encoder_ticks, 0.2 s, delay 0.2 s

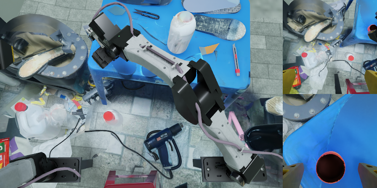R joints 46 146 127 -42 0 1, 425 123 538, 34 35 -87, 71 -71 -1, 73. L joints 12 76 98 -84 7 12, 275 351 818, 49 -1 -87, -2 -100 0, 94. Camera 52 -13 1223, 29 1 -96, -1 -100 -2
2566,3707,3490,1571,2051,2054,73,2187,2917,3168,1097,2127,2188,94

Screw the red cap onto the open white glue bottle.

2567,3741,3527,1558,2054,2054,72,2187,2917,3168,1097,2127,2188,94
